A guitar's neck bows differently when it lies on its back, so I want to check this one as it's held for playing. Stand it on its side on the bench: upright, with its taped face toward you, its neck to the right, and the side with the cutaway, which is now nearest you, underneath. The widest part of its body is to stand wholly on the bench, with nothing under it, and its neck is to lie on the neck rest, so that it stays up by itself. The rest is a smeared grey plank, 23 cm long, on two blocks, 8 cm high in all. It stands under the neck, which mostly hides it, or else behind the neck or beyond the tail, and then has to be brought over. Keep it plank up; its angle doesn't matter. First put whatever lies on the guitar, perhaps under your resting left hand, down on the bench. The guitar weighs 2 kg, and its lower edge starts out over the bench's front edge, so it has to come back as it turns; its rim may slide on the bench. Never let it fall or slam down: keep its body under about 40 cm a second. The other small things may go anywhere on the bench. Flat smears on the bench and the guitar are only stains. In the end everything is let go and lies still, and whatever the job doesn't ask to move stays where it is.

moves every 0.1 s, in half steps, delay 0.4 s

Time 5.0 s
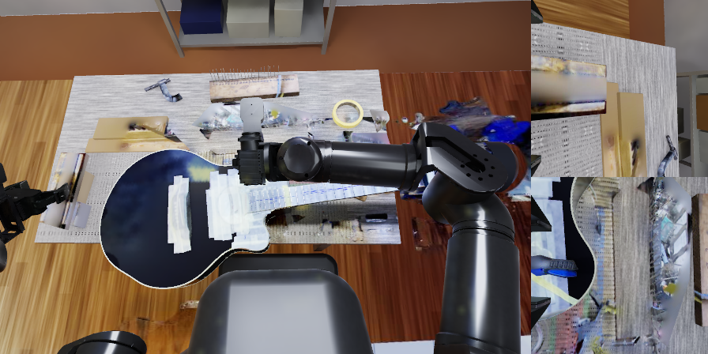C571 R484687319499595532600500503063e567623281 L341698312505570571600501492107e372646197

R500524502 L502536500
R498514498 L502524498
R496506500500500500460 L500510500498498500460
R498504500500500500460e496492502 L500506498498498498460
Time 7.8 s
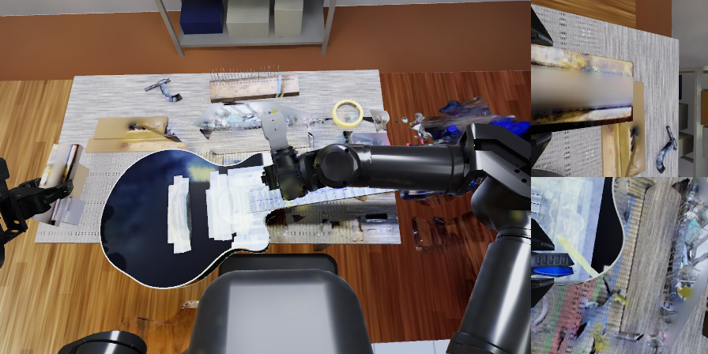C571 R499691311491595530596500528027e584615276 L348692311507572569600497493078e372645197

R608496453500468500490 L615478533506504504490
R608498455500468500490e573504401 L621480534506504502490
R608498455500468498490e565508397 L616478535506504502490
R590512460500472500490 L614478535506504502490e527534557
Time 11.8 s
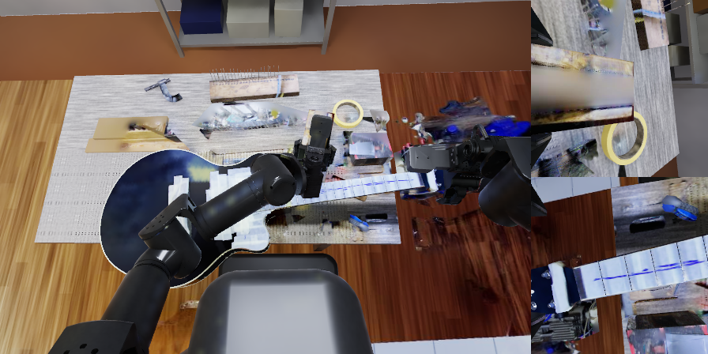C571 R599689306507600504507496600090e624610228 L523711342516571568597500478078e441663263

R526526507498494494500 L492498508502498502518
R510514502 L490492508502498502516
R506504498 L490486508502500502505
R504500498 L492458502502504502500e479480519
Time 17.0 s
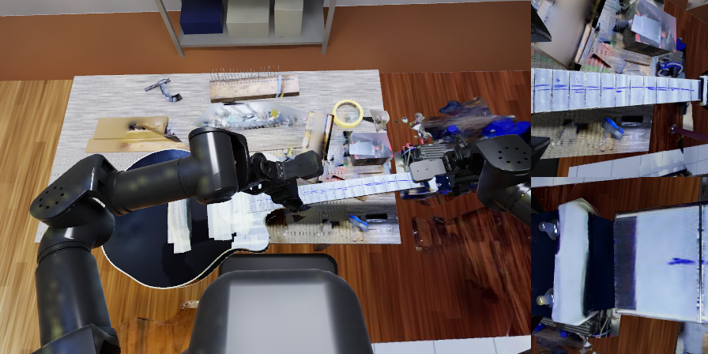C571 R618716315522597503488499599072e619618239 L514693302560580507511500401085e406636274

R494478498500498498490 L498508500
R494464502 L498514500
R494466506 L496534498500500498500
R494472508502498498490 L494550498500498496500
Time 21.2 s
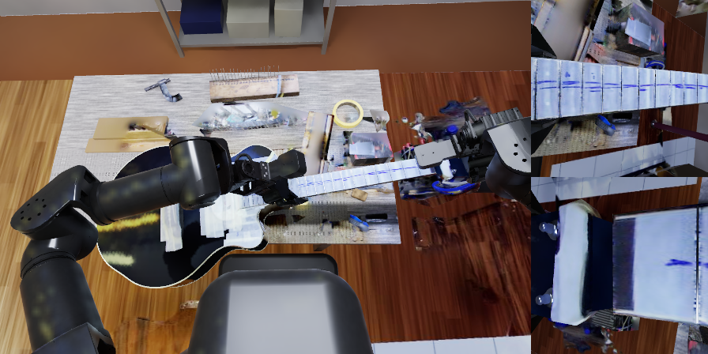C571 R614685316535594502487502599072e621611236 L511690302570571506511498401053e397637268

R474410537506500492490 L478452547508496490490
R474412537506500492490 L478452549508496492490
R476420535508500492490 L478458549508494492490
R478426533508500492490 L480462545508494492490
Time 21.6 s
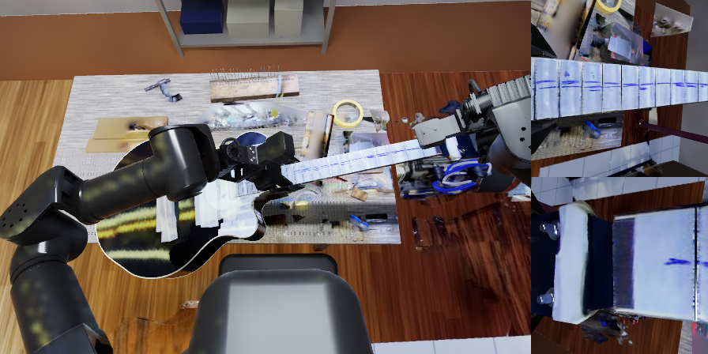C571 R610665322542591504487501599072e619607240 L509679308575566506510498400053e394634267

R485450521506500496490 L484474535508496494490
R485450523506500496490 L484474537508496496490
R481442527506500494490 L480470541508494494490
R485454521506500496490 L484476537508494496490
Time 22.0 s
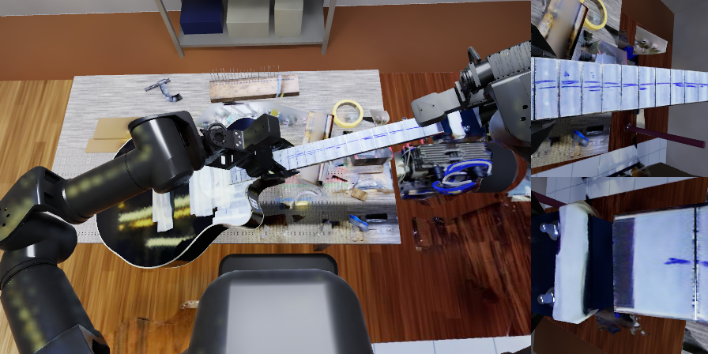C571 R606649328548588508487498599072e616603246 L505670314579560509510501401053e391632265

R485456521506500496490 L484478537508494496490
R481450525508500494490e477456517 L480474541508494496490
R476438533510500494490 L478468547512494495490
R479436531510500494490 L478466549512494495490e494504494
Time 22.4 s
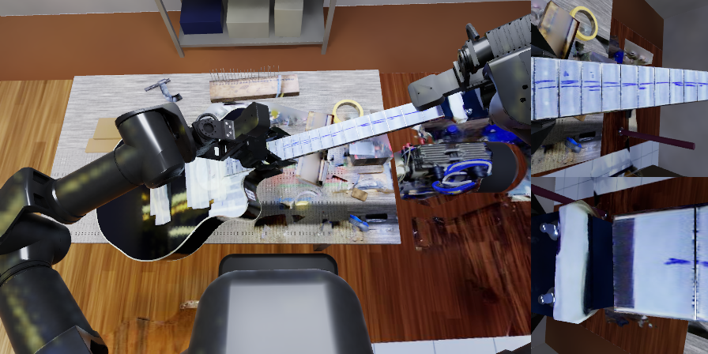C571 R602640332551586511486496599073e613596250 L503664318581557511511504401053e389630264

R479442529510498496490 L478470545512494497490
R479446529510498496490e473458511 L480472543510492494490
R479448529510498494490e472452509 L480472543510492494490
R481448529510498494490 L478472543512492497490
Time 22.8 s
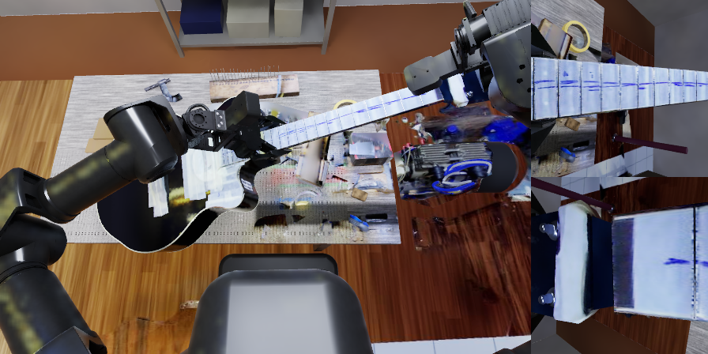C571 R599630337554583515485492599073e609589253 L501659323583553514512508401053e388629264

R481452529512498497490 L480474543512492497490
R481454529512498497490 L480476543512492497490
R481456529512498497490e472458505 L478476543512492497490
R481456529512496499490e468454501 L478476543514492499490
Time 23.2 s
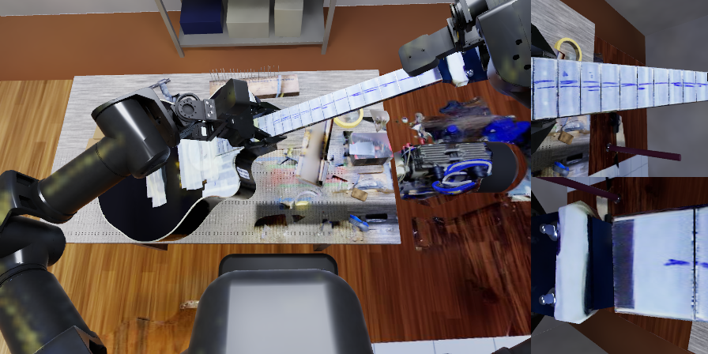C571 R595620343556580520483487598073e604582256 L498653329585549519514513402053e387629263

R483454525512498497490 L480476541514492499490
R485456525512498497490 L480476541514492499490
R485462525512496499490 L480478539514492499490
R485462523514496499490e480472497 L480476539514490499490
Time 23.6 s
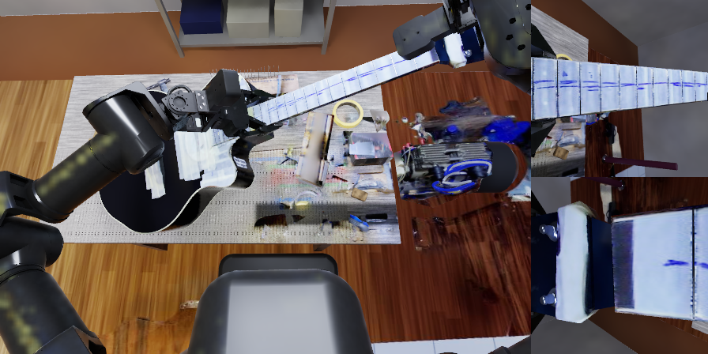C571 R591613348557577527480481596073e599577257 L496649334586546524517518403053e386629262

R485462519518494499490e489470487 L480476533518488499490
R489462512520494499490 L483474529522488499490
R500500500500500500490 L500500500500500500490
R500500500500500500490 L500500500500500500490
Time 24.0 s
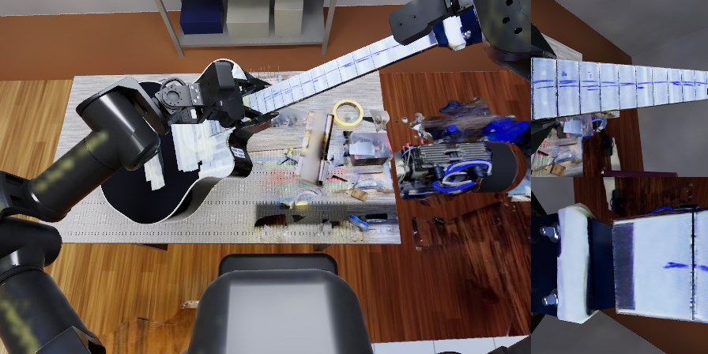C571 R588606353558574534477475594073e596573258 L494645339586543529520525405053e386628262

R500498506
R500496504
R502498504
R502498504
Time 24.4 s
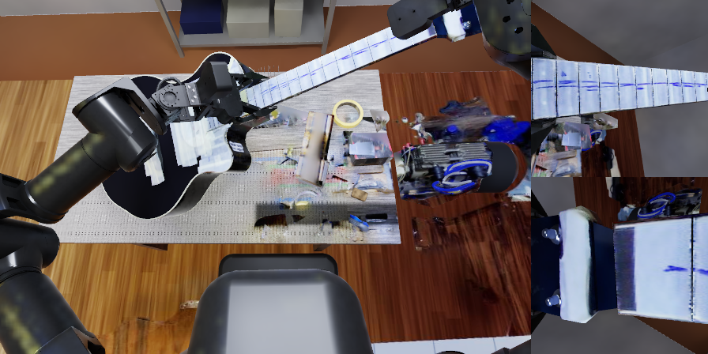C571 R586603354557572539475470592074e595570256 L493643341585541534523530407053e385628262

R502496504 L500498502
R502496504 L498496504
R500492506504500500490 L496494506504498500490
R500490508506500500490 L496492510506498500490
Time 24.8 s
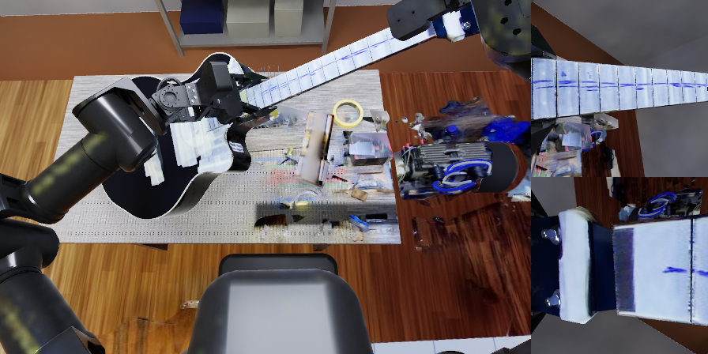C571 R586603354557572540474470592074e595570257 L493643341585541534523530408053e385628262

R500486506508500500490e494482490 L493490512508496500490
R500484506510500500490e497480488 L491488516510494498490
R502480498514498501490 L490484510514494499490
R502482492516496501490 L488484505518492501490
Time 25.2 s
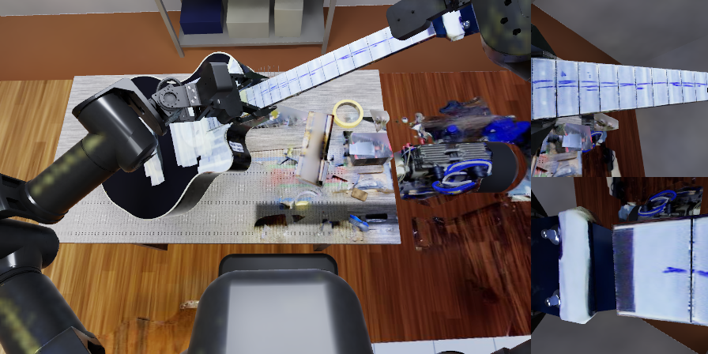C571 R586603355557571541474469591074e595570256 L493643341584540535523532408053e385628261

R503482480522494503490 L490484494522488501490
R503482472526492503490 L491482486526486503490
R506488458528490505490 L491486472530486503490
R506490452530488505490 L494486464532486503490
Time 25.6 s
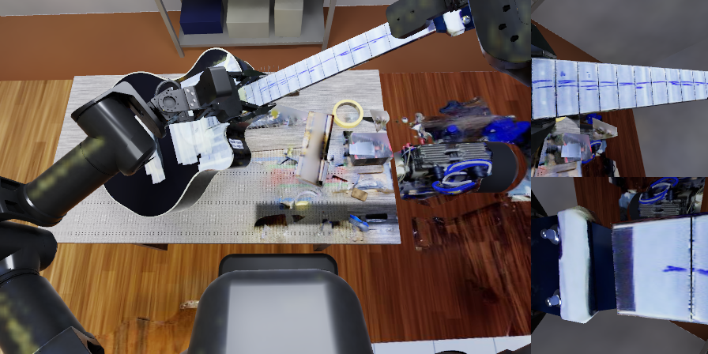C571 R585600355556568548471461588074e596568254 L492641342584537540525539411054e384628260

R513500443530490505490 L498492456530486505490
R517506439530490507490 L500494452530486505490
R523516437530488509490 L504498448532486507490
R527522437528490509490 L509502446530486507490
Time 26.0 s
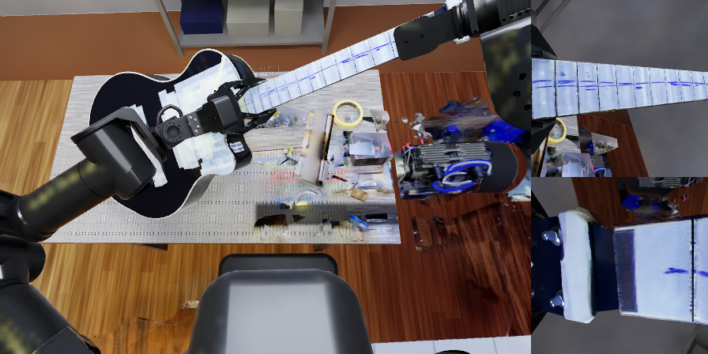C571 R585596349550558565466445576074e605572245 L492638336579529554532555423053e380628255

R533534441526492511490 L512510449528488509490e506526494
R535544446524492511490 L514516453526490509490e514532501
R528540461516496509490 L509516468518492507490
R530548467512496511490 L509522474514492509490
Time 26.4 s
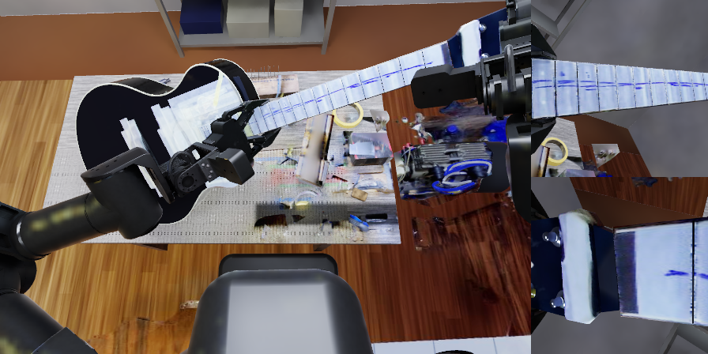C571 R587597337541543580462428558074e618585231 L494637325573519566536572441053e377630251

R534558466513494513490 L513526471516490511490
R534562464513496513490 L513530471516492511490
R534568468513498513490 L513532475516494511490
R533572472511498513490 L513536477516494511490
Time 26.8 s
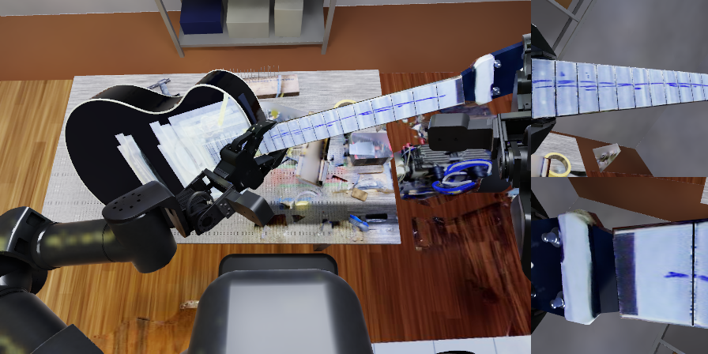C571 R592602328534530589463417542074e625608217 L497639316568510573535583456053e379635251

R533576470511498513490e460564406 L513538477513492513490
R523554479504498508490e475528439 L505528486508494508490
R521558483502500508490 L504530490506496508490
R523570483508498510490 L505536488511494513490
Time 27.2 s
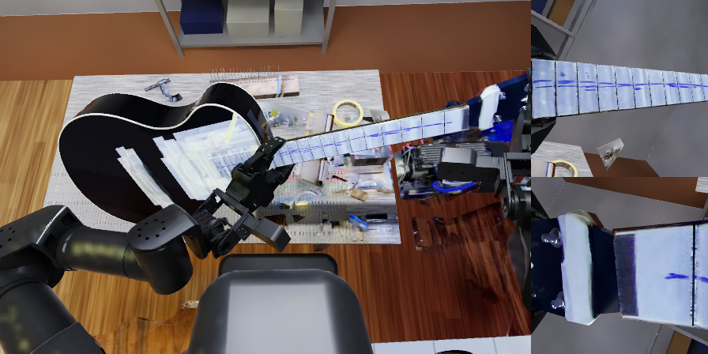C571 R598612321528520594468410529074e622631201 L501643310564504577531590469053e384639255

R525582481507498512490 L507544488511494515490
R523586483507498512490 L504546492511494513490
R519588485507498512490e470508451 L500548494511494513490
R513574489504498510490e484498465 L496542500509494512490
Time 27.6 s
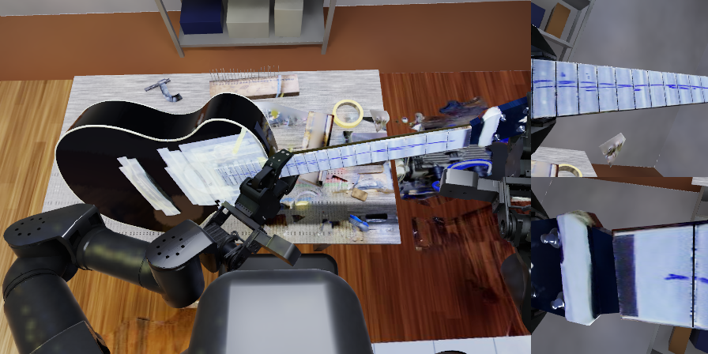C571 R602621317524513596472406520074e616640187 L504648305562501579527594478053e390643259

R508570492502498508490 L496540504507494512490
R508574494506498510490 L494542508509494512490
R504572500506498510490 L491542512509494512490
R502562504504498508490e498506502 L487538517509494512490
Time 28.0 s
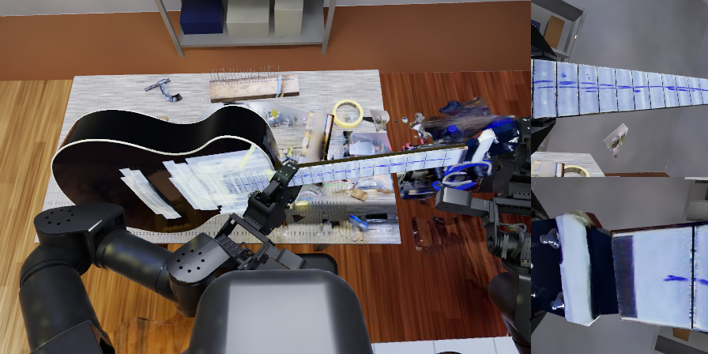C571 R606634315522505598479403510074e608645177 L506654302560497580522597487053e396645262

R498550510504498506490e504504510 L487532521510494510490
R497544512504500506490 L487530525508494510490e498506494
R497540514504500504490 L487528527506494510490e496506494
R495536516504498504490 L485526527506494508490
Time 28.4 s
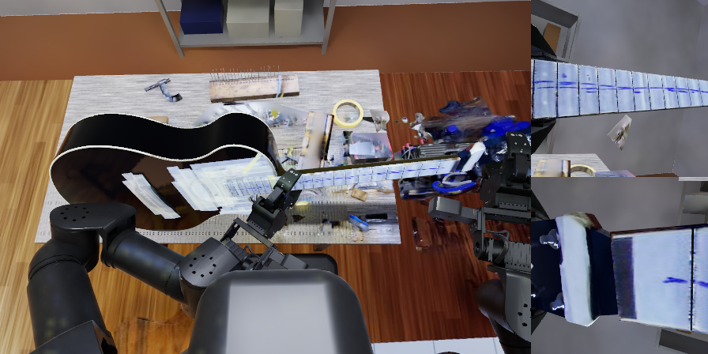C571 R608645314520501598485401504075e605647174 L507660301559495580517598494053e399646263

R495532516504498504490 L485524527506496506490
R495530518504498504490 L485522529506496508490
R493528518 L482522533506494508490
R495526518502498504490 L482520535506494508490
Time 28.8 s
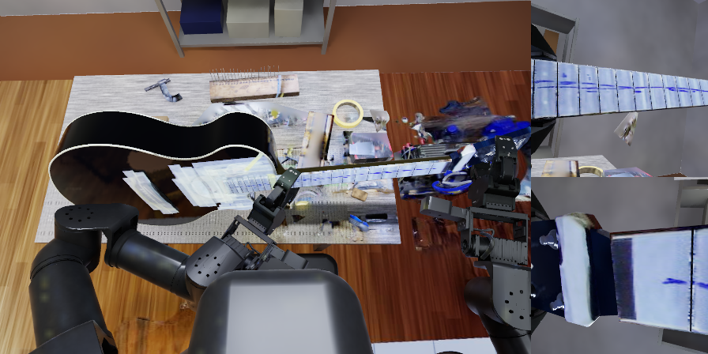C571 R608653317520497598488401500075e605649177 L506664304559493581513599499053e399647263

R495526520504500504490 L484520535504494508490
R495526520 L482518535504494508490
R495524520502500504490 L484518535504494506490
R495524520504498504490 L484518535506494506490
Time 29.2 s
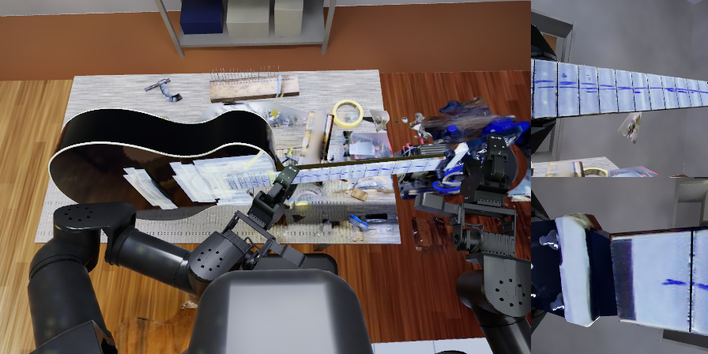C571 R608658320519495598491400496075e605652180 L506666307559491580511599503053e399647263

R495522520 L484516537504494508490
R495520516 L484516533502494506490
R495514512502500502490e476528507 L485512529502494506490
R496514510e470532505 L485514527502494506490
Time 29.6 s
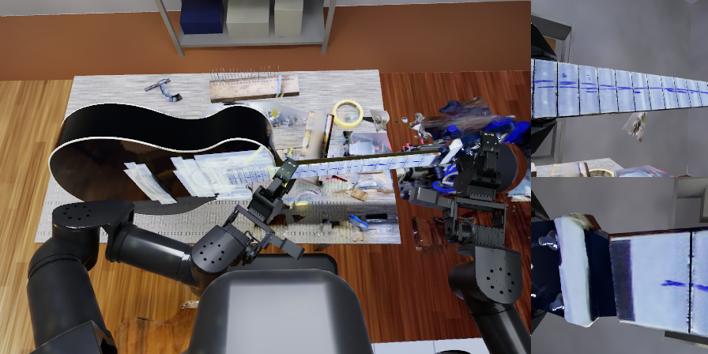C571 R607661325519492598493400494075e604656185 L506668311559490580509599506053e399646264

R498514510 L487516525502496506490
R498512508 L487514523502496504490
R498510506500500502490 L487516521502494504490
R496510504e470526501 L485518521500494506490
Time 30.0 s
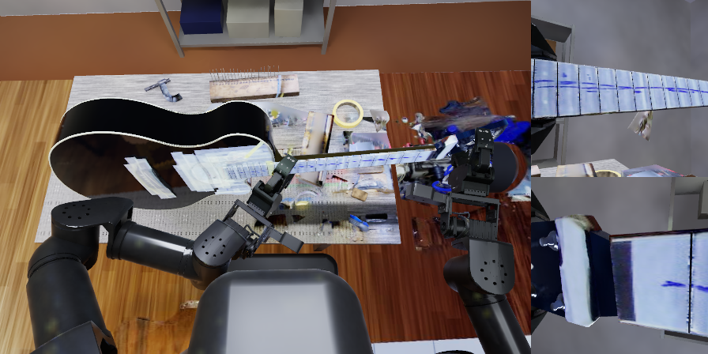C571 R607664328519491598494401492075e602659188 L505670315559490580507600507053e399645264

R496508502e464530498 L485520519500494506490
R498504500 L485520517500494504490
R496502500 L485518513498496504490
R496502500 L487518513496496506490
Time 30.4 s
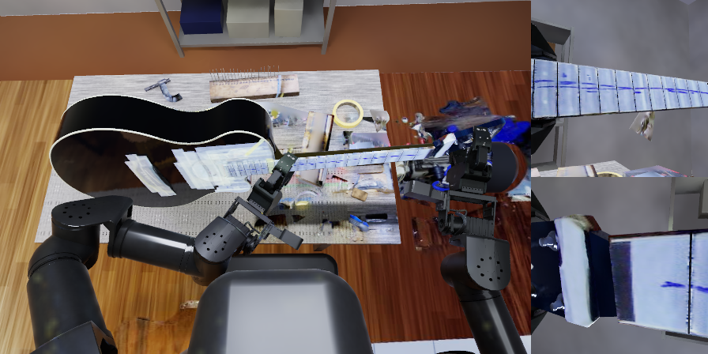C571 R607665329519491598495400492075e600662189 L505670316559489580507599509054e399645264

L487518513498494506490
L485518511498494506490
L485518511498496506490
L487518511498496504490
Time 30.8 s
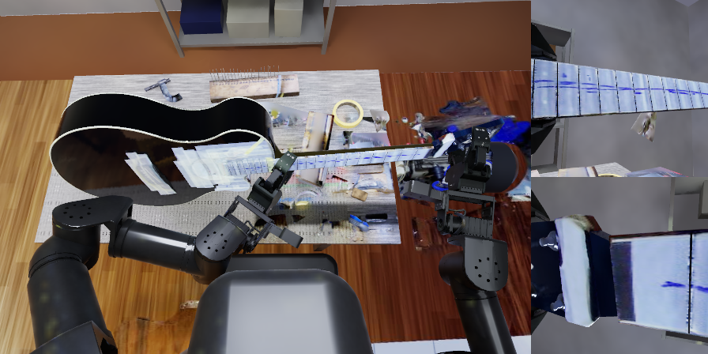C571 R607666330519491598495400492075e596665189 L505670317559488580507599510054e399646264

L487518511496496504490
L485518511496494506490
L485518511496494506490
L487518511498496506490
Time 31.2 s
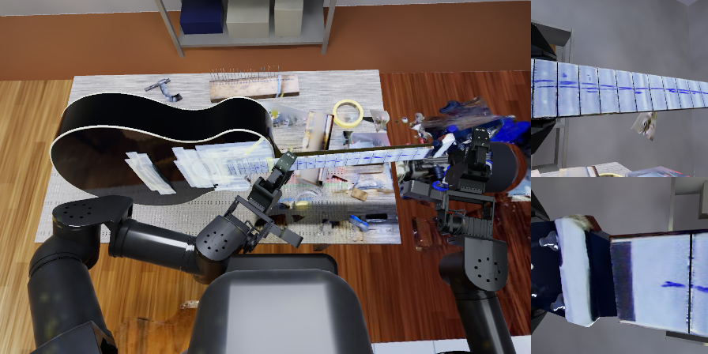C571 R607666329520491598495400492075e596665189 L505670317559488580507599510054e399646265

L487518511498496506490
L487518511498496504490
L487518511498496504490
L487518511496496506490
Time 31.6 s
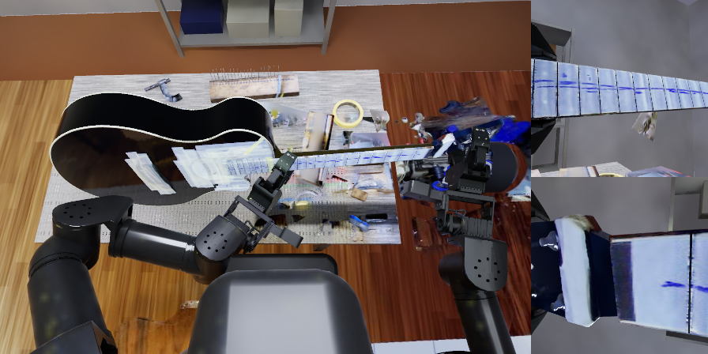C571 R607666329520491598495400492075e596665189 L505670317559488580507599510054e399646264

L487518511496494506490
L487518511496494506490
L487518511498496504490
L487518511498496504490
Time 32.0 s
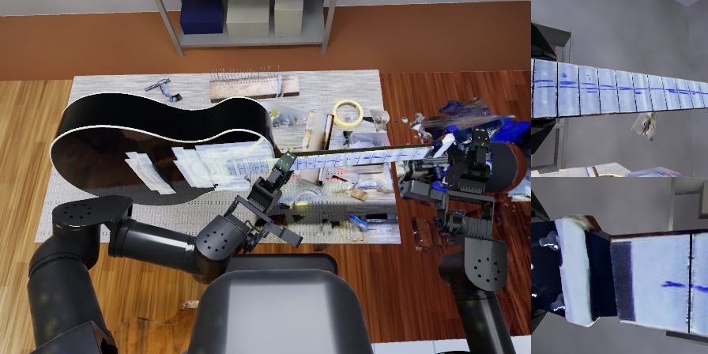C571 R607666329520491598495400492075e596665189 L505670317559488580507599510054e399646264

L487518511496496506490
L487518511496496506490
L487518511496496506490
L487518511496494504490
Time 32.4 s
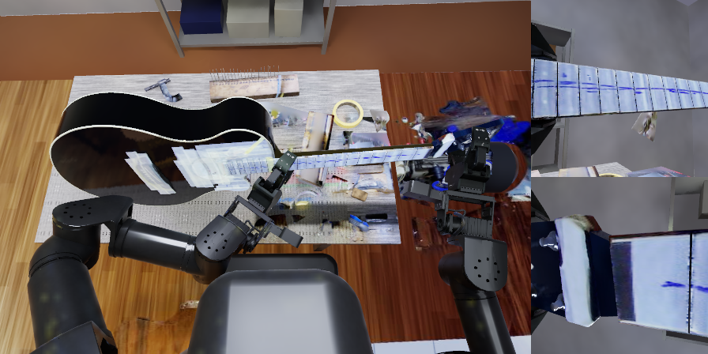C571 R607666329520491598495400492075e596665189 L505670317559488580507599510054e399645265

L487518511498494504490
L487518511498496506490
L488518509496496506490
L487518511496496506490
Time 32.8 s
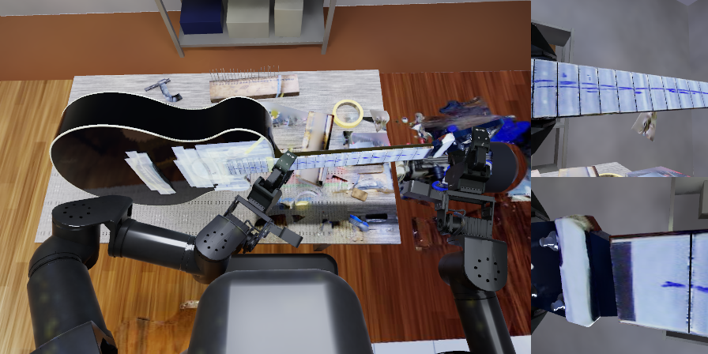C571 R607666329520491598495400492075e596665189 L505670317559488580507599510054e399645265

L487518511496496506490
L488518509496496504490
R500500502 L490510508498496504490
L494504506498496506490
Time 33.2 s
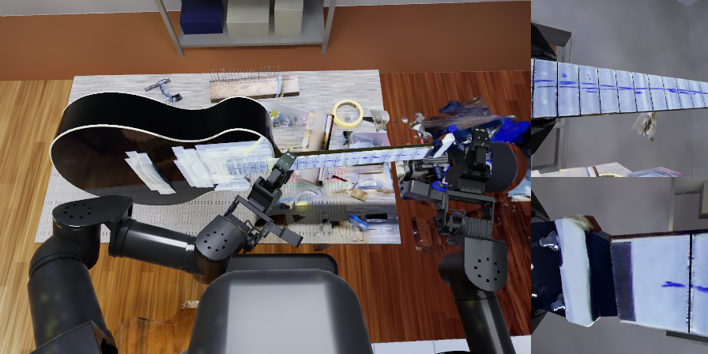C571 R607666329520491598495400492075e596666189 L505670317559488580507599510054e399645265

R502500502 L496498502498496506490
Re476518501 L500492500
R504502502e470522501 L500492500
R506508500500502502529 L502494500
R506508500498500502529 L502494502
R508510498498502500526 L502494502
R512508499498504500509 L502494502
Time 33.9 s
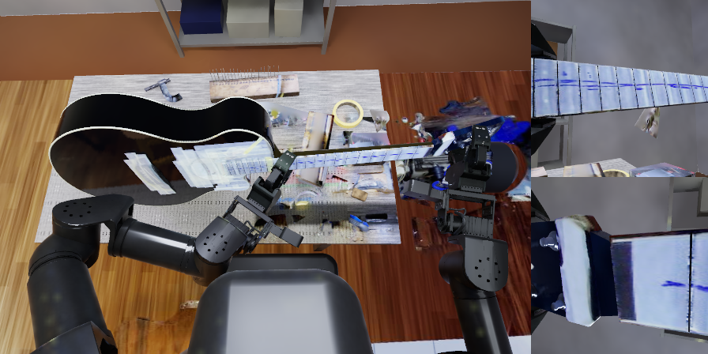C571 R606665330519490598495401491075e594667189 L504670317557491581504600509054e400645265

R508508498 L502494502
R504506500 L502494502
R504504500 L502494502
L500494502
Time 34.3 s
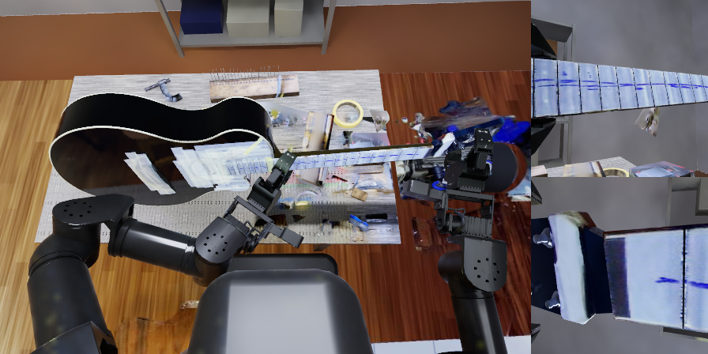C571 R606665330518489598495401490103e592668189 L504670317557492581503600508054e400645265

R502502500494500500500 L500496502
R502504502490500500500
R500498506486498499500
R500502506478498499500e504500506
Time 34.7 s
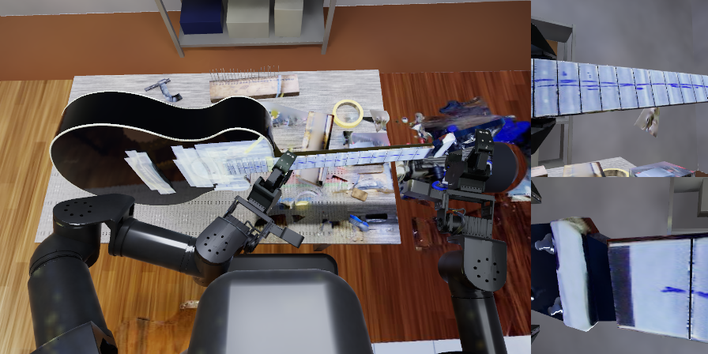C571 R607665330519490598495401491103e592668189 L505670317557491581503600508054e400645265

R500500506478500499500e502500508
R500496508480500499500
R498496508484498499500
R500492506490498498500
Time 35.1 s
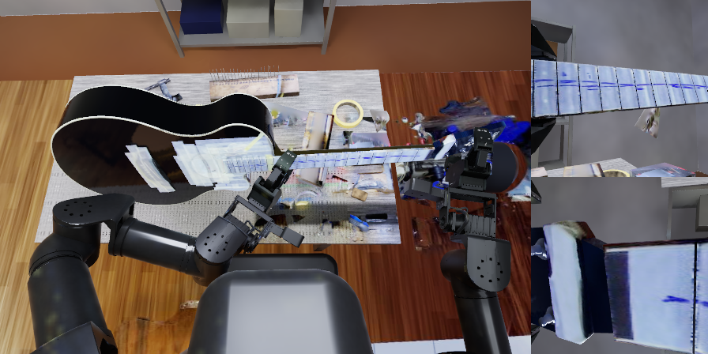C571 R607668331519501598496400502103e593667189 L505670317557491581503600509053e400645266

R500494502
R500492502e492508504
R500494502e490508502
R502496500
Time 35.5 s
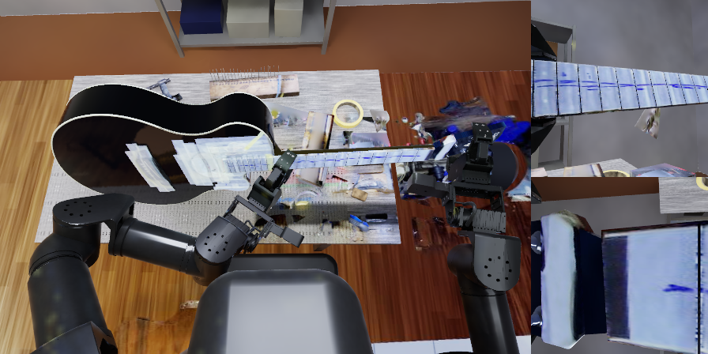C571 R607669332518515597496401516103e595667191 L505670317557491581503600509052e400645266

hold
L500502498498500500460
L500502498498500500460
L500502498498500500460
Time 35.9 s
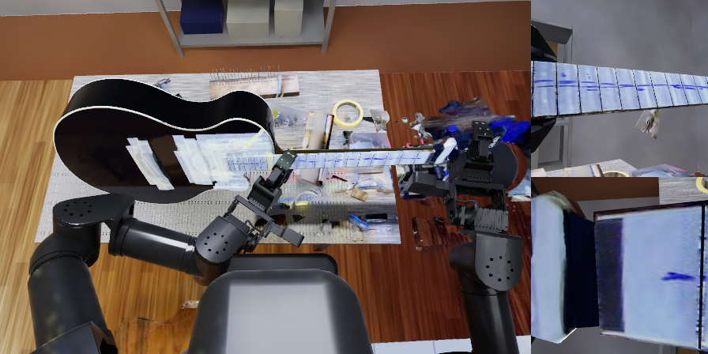C571 R607669332518516597495402517103e595667191 L505669317557491581504600509051e400645266

hold
hold
R498500500500500500460
R498500500500500500460
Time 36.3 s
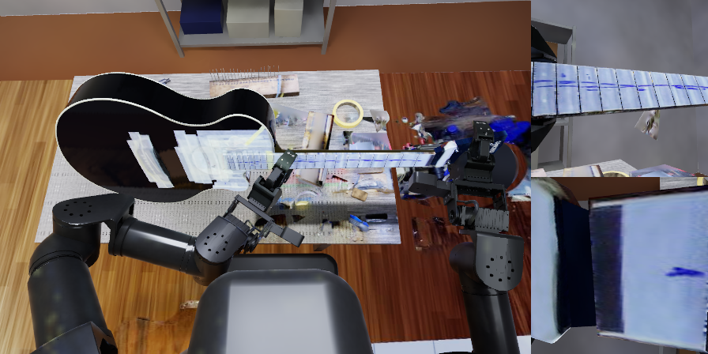C571 R607668332518516597495402517103e595667191 L505669317557491581504600509050e400644266

R498500502500500502460 L500504498
R498502502500500502460 L502504496
R498500500500500502460 L502502498
R498500500500500500460
R498502500500500500460
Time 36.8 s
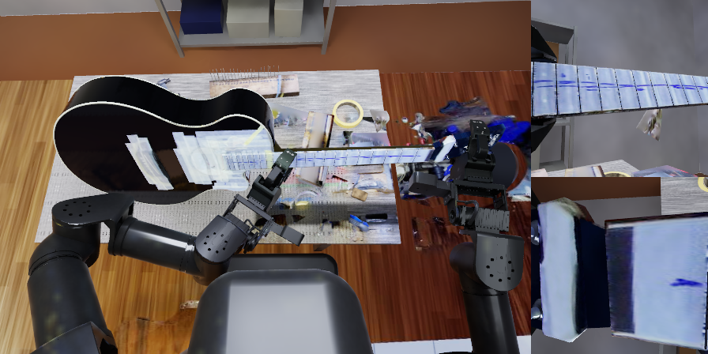C571 R607668332518516597495402517076e595667191 L504669318557491582504600509050e400644266

L502502498
hold
hold
hold
